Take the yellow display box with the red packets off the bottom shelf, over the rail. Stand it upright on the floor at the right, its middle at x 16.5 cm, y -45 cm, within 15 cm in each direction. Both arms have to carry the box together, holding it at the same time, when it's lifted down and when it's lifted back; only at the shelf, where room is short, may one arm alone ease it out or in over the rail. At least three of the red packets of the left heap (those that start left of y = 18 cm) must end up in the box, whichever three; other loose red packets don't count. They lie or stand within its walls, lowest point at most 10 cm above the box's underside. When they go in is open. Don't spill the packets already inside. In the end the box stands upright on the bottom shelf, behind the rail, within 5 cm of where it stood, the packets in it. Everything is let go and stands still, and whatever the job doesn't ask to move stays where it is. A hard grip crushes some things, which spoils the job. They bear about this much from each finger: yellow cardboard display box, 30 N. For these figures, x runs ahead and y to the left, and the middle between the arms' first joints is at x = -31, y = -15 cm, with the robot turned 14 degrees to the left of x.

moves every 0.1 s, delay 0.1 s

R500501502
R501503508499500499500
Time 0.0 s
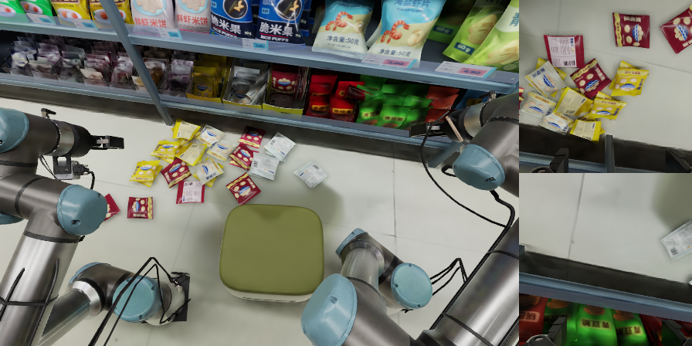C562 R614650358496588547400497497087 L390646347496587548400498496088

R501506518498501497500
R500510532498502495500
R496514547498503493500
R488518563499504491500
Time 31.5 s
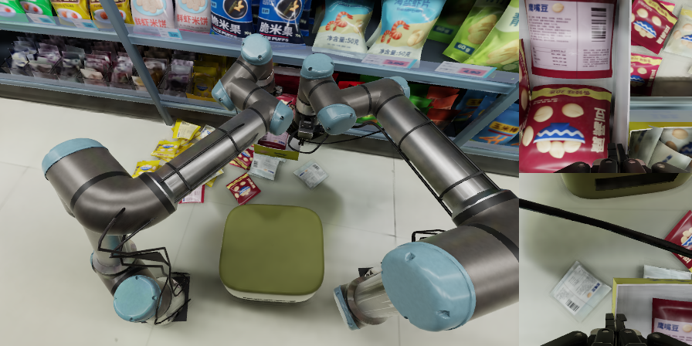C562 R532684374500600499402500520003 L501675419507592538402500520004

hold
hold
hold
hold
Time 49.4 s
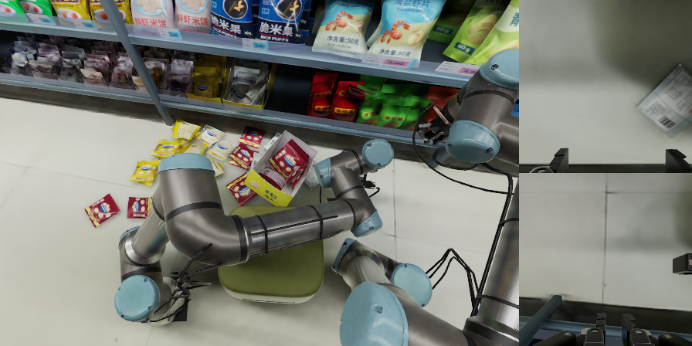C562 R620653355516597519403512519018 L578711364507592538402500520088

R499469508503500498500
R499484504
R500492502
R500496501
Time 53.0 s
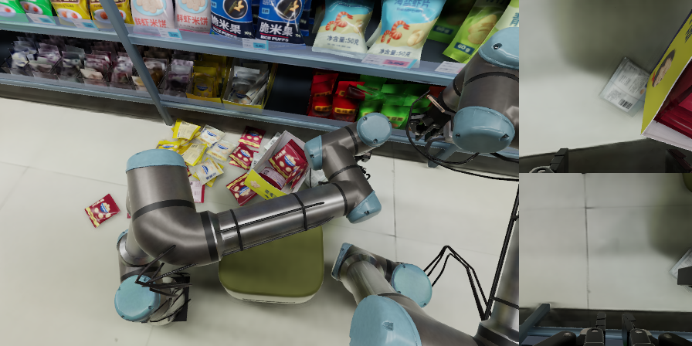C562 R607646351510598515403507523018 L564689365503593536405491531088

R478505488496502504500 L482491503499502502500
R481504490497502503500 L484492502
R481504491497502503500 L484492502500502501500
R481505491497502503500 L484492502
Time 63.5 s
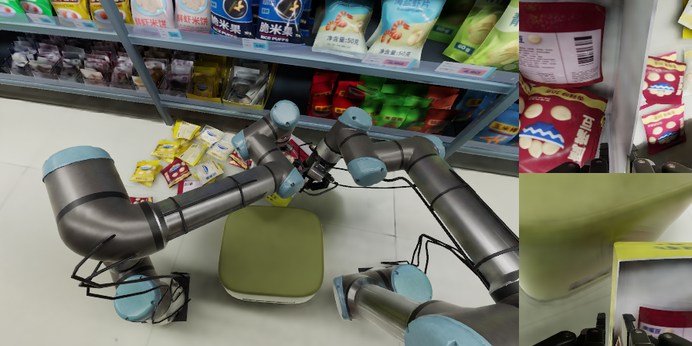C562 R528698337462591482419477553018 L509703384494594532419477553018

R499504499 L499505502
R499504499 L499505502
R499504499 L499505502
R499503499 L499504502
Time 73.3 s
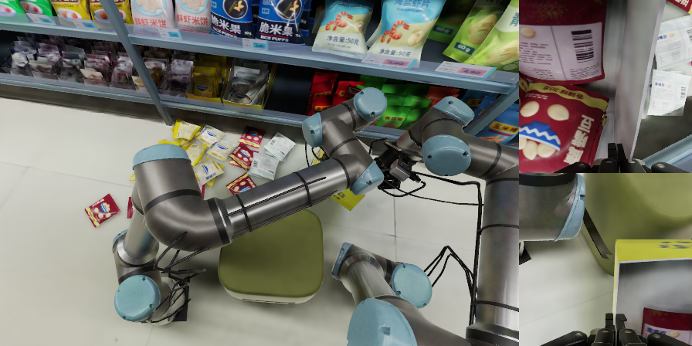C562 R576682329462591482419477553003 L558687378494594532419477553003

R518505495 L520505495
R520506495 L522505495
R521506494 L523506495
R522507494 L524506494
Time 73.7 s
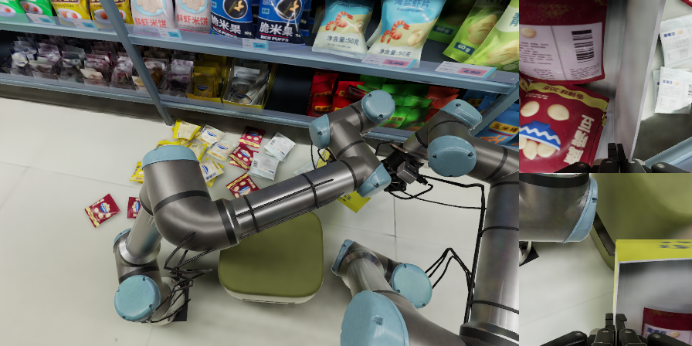C562 R580683328462591482419477553003 L562688377494594532419477553003

R522507494 L524507494
R522507494 L524507494
R517506495 L519505495
R516507495 L519506495
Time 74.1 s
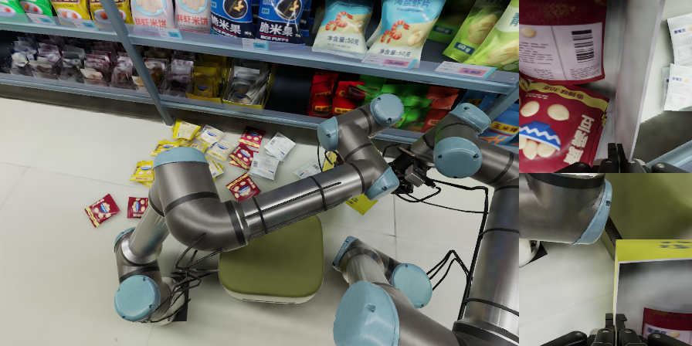C562 R586685327462591482419477553003 L568690375494594532419477553003

R516509495 L519508495
R517510495 L520509495
R519512495 L521510495
R519512495 L522511495
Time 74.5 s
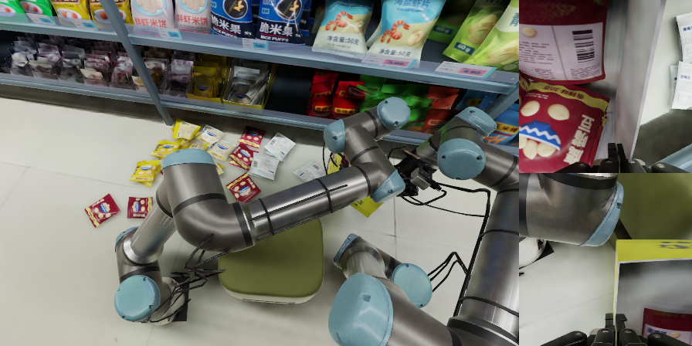C562 R590687325462591482419477554003 L572692374494594532419477553004

R519513495 L521511495
R518512495 L521510495
R515510496 L517508496
R512511496 L514509496
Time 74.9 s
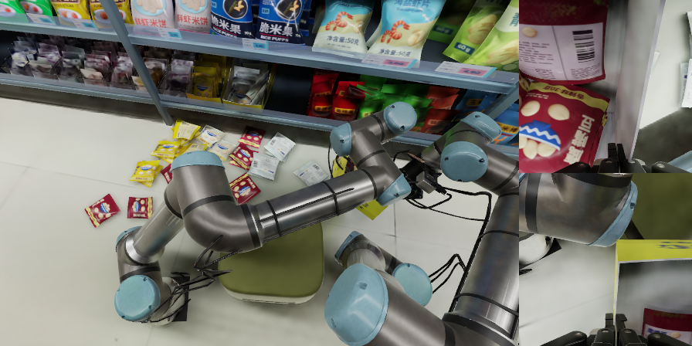C562 R594690324462591482419477554004 L576695373494594532419476553004

R509511497 L511510497
R507512498 L509511497
R506512498 L508511498
R505512499 L507510499
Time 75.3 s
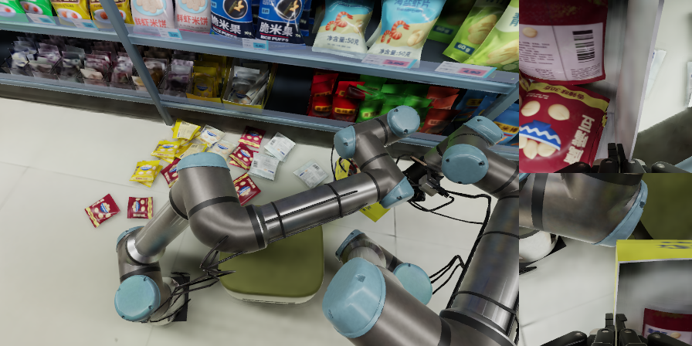C562 R597692324462591482419477553004 L579697373494594532419476553004

R504512499 L507510499
R503511499 L506509499
R503510499 L506508498
R503509499 L505507498
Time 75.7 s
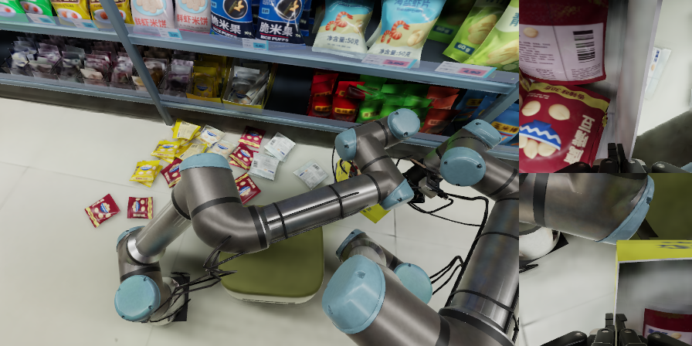C562 R598695323462591482419477553004 L580699373494594532419476553004

R502508499 L505507498
R502507499 L505506498
R502506499 L504506499
R502506499 L504505499
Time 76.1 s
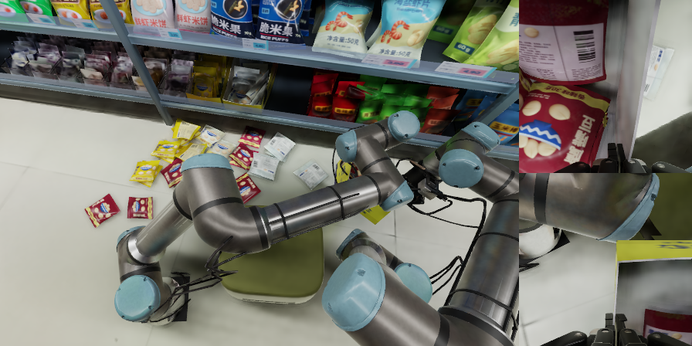C562 R599697323462591482419477553004 L581701372494594532419476553004

R501505499 L504505499
R501504499 L503504499
R501504499 L503504499
R501504499 L503504499
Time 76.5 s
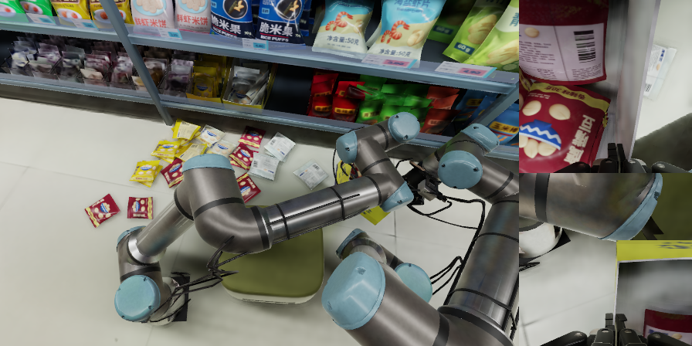C562 R599698323462591482419477553004 L581702372494594532419476553004

R500504499 L502504499
R500504499 L502504499
R500504499 L502504499
R500504499 L502504499
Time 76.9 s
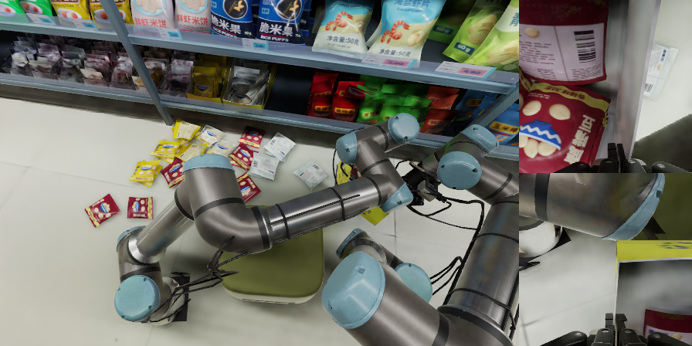C562 R599699323462591482419477553004 L582703372494594532419476553004

R501504499 L502504499
R501504500 L503504499
R501504500 L503504499
R501504500 L502504499
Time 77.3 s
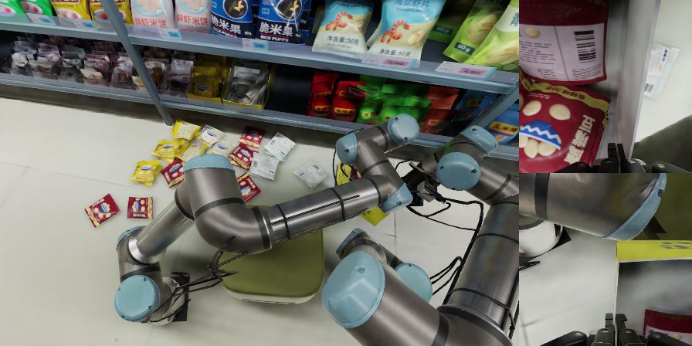C562 R599700323462591482419477553004 L582704372494594532419477553004

R500503500 L502504499
R500502500 L501504499
L501503499
L501503499
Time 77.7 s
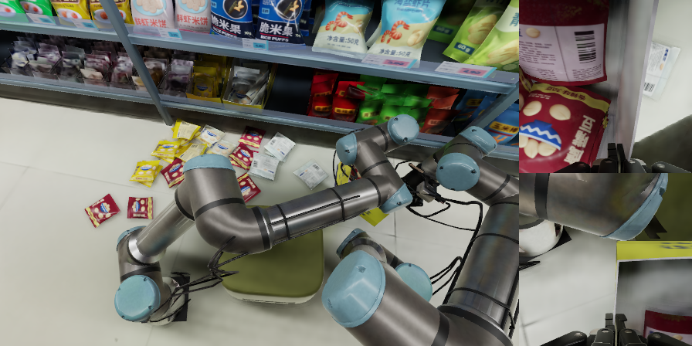C562 R599701323462591482419477553004 L582704372494594533419477553004

L501503499
L501503499
L501503499
L501503499
L501503499
L501503499
L501503499
L501503499
R500504500 L502507498
R500508500 L502512498
R499513499 L502513497
R498516498 L502513497
R497517497 L502512496
R500500500 L500500500
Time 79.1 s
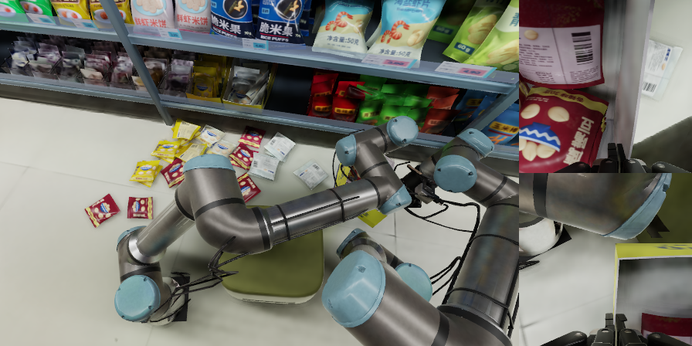C562 R599703322462591482419477553004 L582705372495594533419477553004

R500500500 L500500500
R502492502 L500494502
R502492502 L500495502
R502494502 L500495503
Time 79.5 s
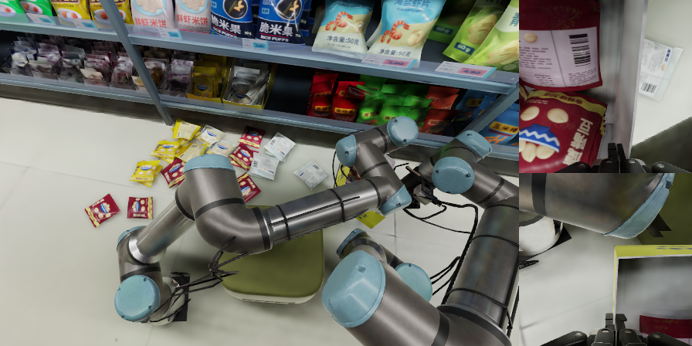C562 R599704322462591482419477553003 L582705372494594533419477553003

R501496501 L500497502
R501497500
hold
hold
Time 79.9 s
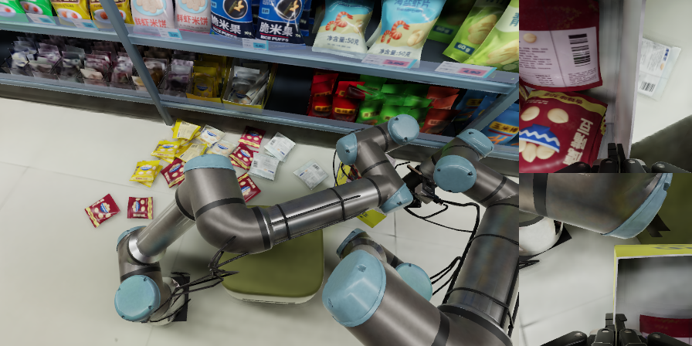C562 R599703323462591482419477553003 L582704372494594532419477553004

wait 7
R496505497 L497501498
R492508494 L495502495
R489511492 L494503493
R487513490 L493501491
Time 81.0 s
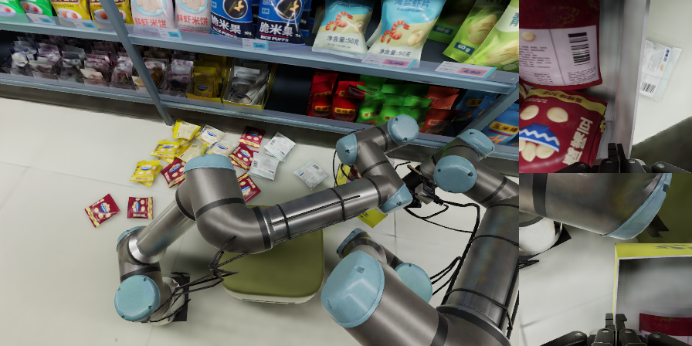C562 R599703322462591482419476553003 L582705372494595532419477554003

R490511492 L495499493
R490512493 L495500493
R491512494 L495500493
R491512494 L495500493
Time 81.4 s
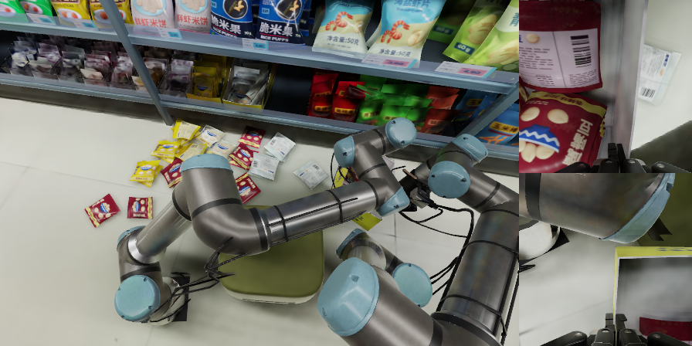C562 R596705320462591482419477553003 L580705370494594532419477553003

R491512494 L495500493
R492512494 L495500494
R492511495 L495500494
R493510496 L496500494
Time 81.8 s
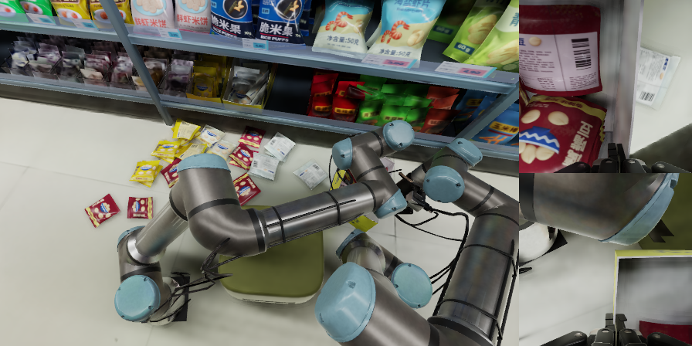C562 R594708319462591482419477553003 L579706369494594532419476553003

R495508497 L497499495
R495507498 L498499496
R496507498 L498499497
R496507499 L498499497
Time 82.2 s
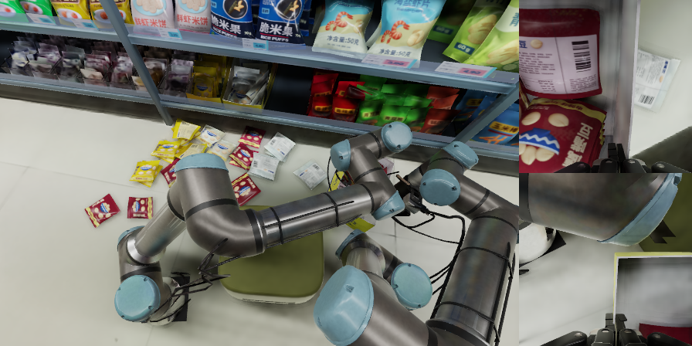C562 R593710318462591482419477553003 L578707368494594532419476553003

R496507499 L498499497
R496507499 L498499497
R496507499 L499499497
R496506499 L499499498
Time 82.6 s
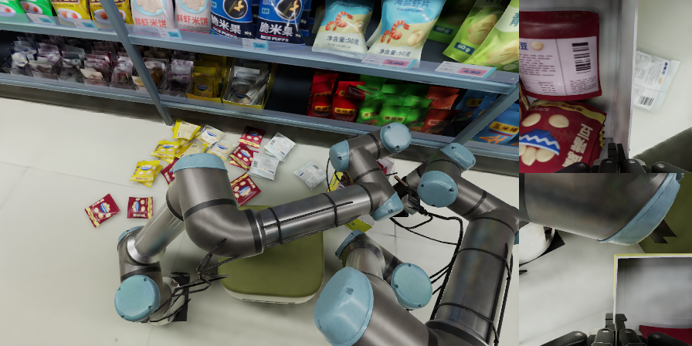C562 R592711318462591482419477553003 L577707368494594532419476553003

R497506499 L499499498
R497506499 L499498498
R497505500 L499498498
R497505500 L499499498
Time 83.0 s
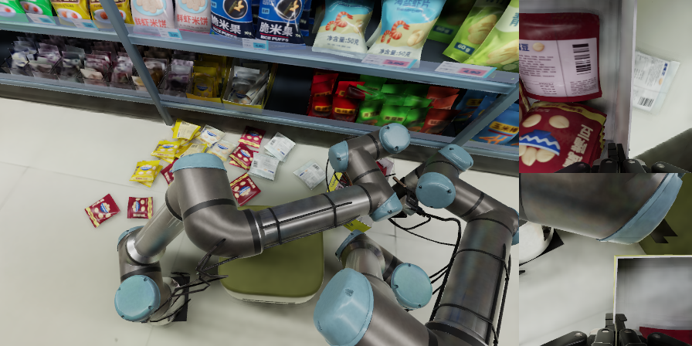C562 R592712318462591482419477553003 L577707368494594532419476553003

R497505500 L499499498
R497505500 L500499498
R497505500 L500499498
R497505500 L500499498
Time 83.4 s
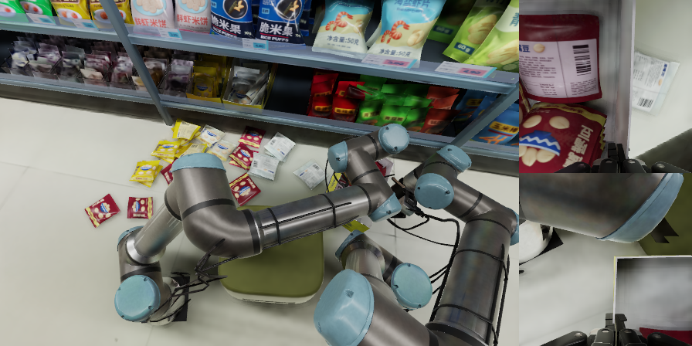C562 R591713318462591482419477553003 L577707368494594532419476553003

R497505499 L500499498
R497505499 L500499498
R498504500 L500499498
R498503500 L500499498
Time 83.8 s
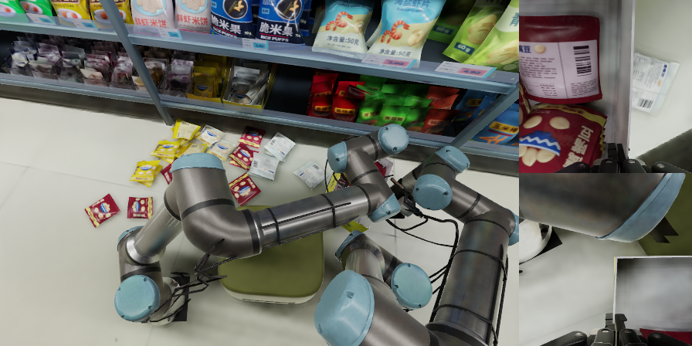C562 R591714317462591482419477553003 L576708368494594532419476553004

R499503500 L500498498
R499502500 L501498499
R499502500
hold
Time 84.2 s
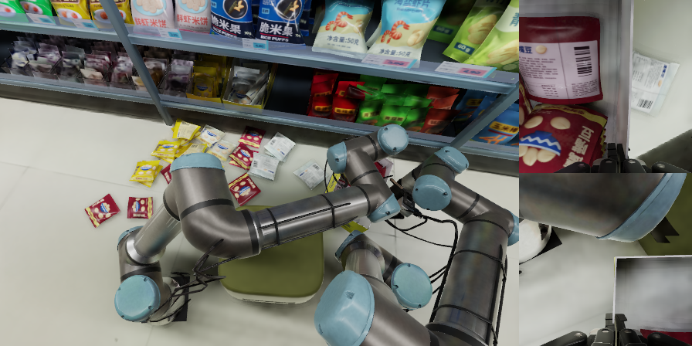C562 R590714317462591482419477553003 L576707367494594532419477553004

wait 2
R496504498 L497500497
R493508496 L494501495
R491510494 L491501494
R491513494 L491503493
R491513494 L492504493
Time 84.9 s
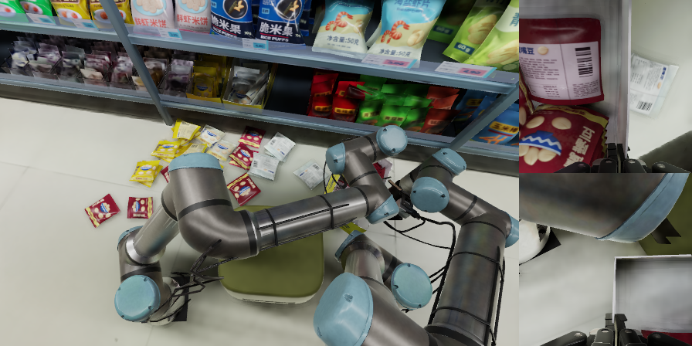C562 R589716316462591482419477553004 L575707366494594533419477553004

R492514495 L493504494
R493513495 L494505494
R493513496 L495505495
R494512496 L495504495
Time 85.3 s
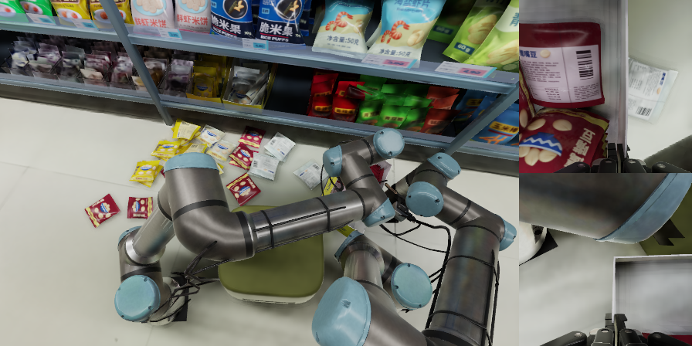C562 R587719315462591482419477553004 L573708365494594532419477553004

R495510497 L496504496
R496509497 L497504497
R496508498 L497504498
R497508499 L498504498
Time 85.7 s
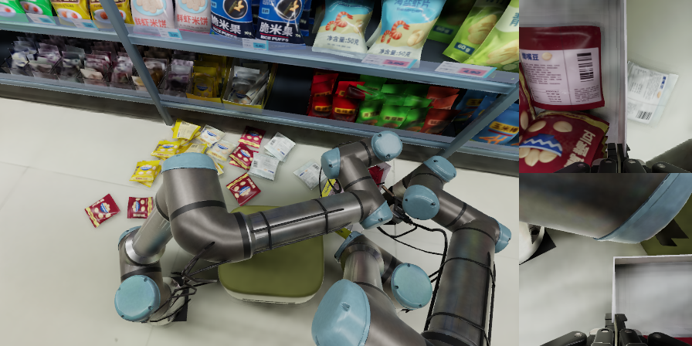C562 R586721314462591482419477553004 L572709364494594532419477553004

R497508499 L498504499
R498507499 L498503499
R498507500 L498503499
R498506500 L498503499
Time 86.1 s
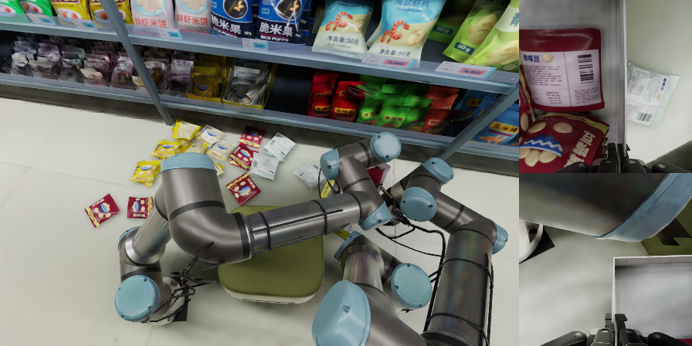C562 R586723314462591482419477553004 L572710363494594532419477553004

R498506500 L498503499
R498506500 L499503499
R498505500 L499502499
R498505500 L499502499
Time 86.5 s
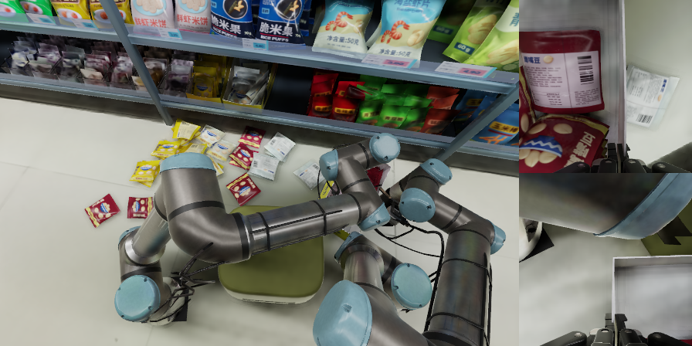C562 R585724314462591482419477553004 L571710363494594532419477553004

R498505500 L499502500
R498505500 L499502500
R498505500 L499502500
R498505499 L499502499
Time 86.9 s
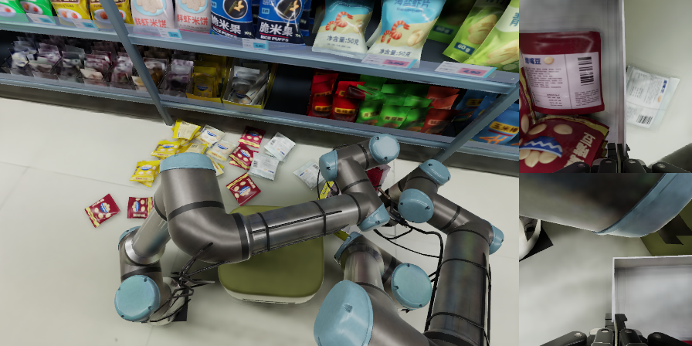C562 R585725314462591482419477553004 L571711363494594532419477553004

R498505499 L499502499
R498505499 L499502499
R499504499 L499502499
R499503500
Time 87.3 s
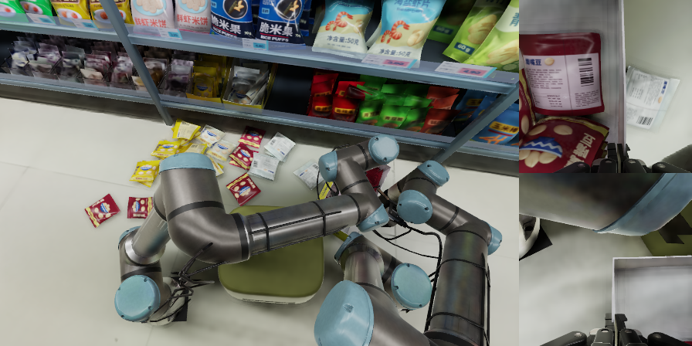C562 R585726314462591482419477553004 L571711362494594532419477553004

R499502500
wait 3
R500501504 L504500505
R501501508 L508500510
R502500509 L510500512
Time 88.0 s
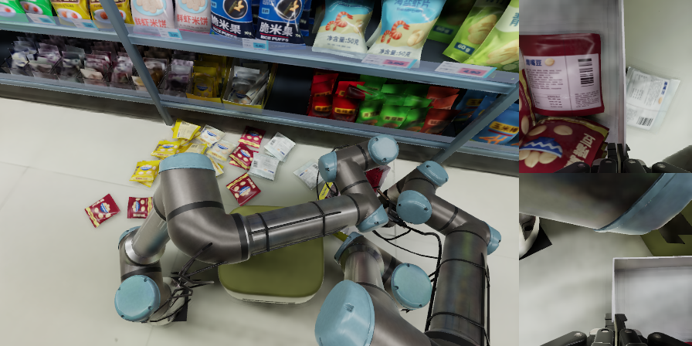C562 R584727314462591482419477553004 L571711362494594532419477553004

R507501511 L513502513
R511503512 L516503513
R515504512 L518503513
R518505512 L519503512
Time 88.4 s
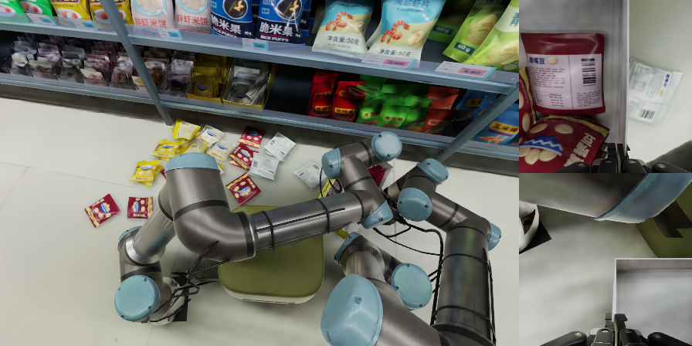C562 R586727316462591482419477553004 L574711365494594532419477553004

R519505512 L519503512
R517505511 L517503510
R516505510 L515503510
R514505509 L514503509
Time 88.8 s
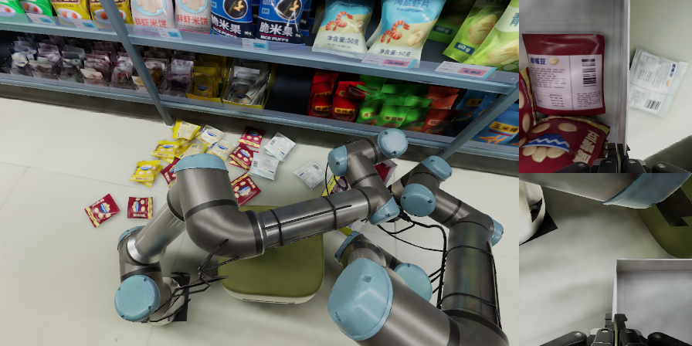C562 R590728319462591482419477553004 L578711367494594532419477553004

R513505509 L513503508
R512504508 L512503508
R511504508 L511503508
R510503507 L510503507
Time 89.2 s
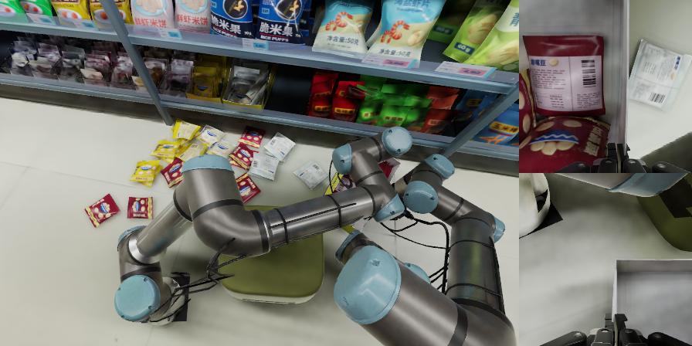C562 R593729321462591482419477553004 L581712369494594532419477553004

R510503507 L510503507
R509503506 L509503506
R508503506 L508503505
R507503505 L507503505
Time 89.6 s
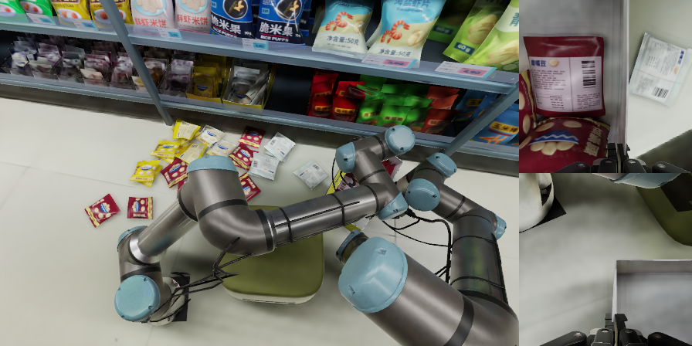C562 R595730322462591482419477553004 L584712371494594533419477553004

R506502505 L506503505
R506502504 L506503504
R505502504 L505503504
R504501503 L504503503
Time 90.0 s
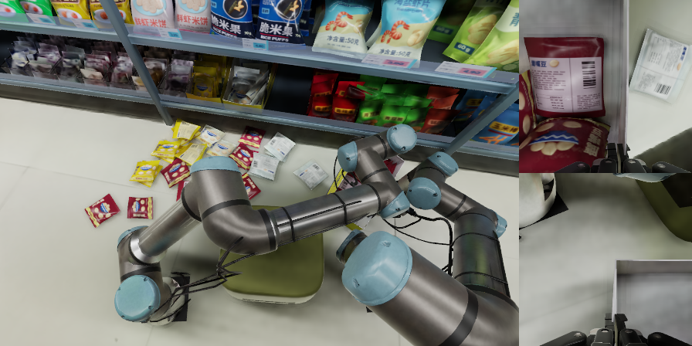C562 R597731323462591482419477553004 L585713372494594533419477553004

R503502502 L502503502
R502503502 L501503502
R501503501 L501504501
R501504501 L501504501
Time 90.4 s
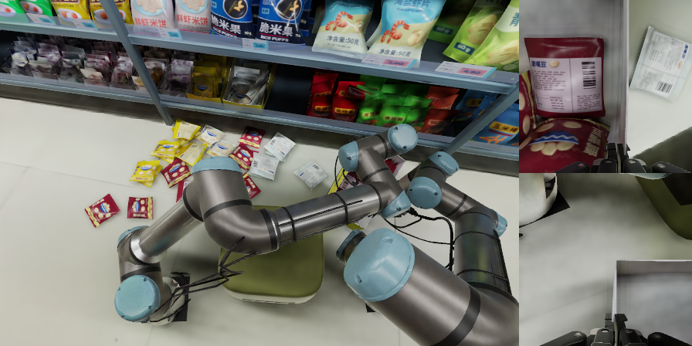C562 R597731324462591482419477553004 L586713372494594533419477553004

R500504501 L500505501
R500505500 L500505500
R500505500 L500505500
R500505500 L500505500
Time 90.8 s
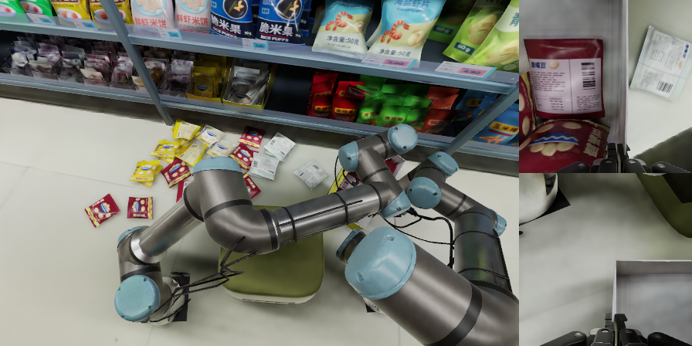C562 R598732324462591482419477553004 L586713372494594533419477553004

R499505500 L500505500
R499505500 L500505500
R499505500 L500505500
R499504500 L500504500
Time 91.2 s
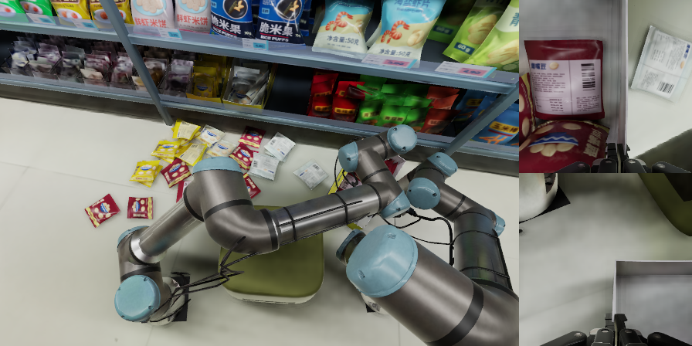C562 R598733324462591482419477553004 L586714372494594532419477553004

R499503500 L500503500
L500503500
L500502500
L500502500
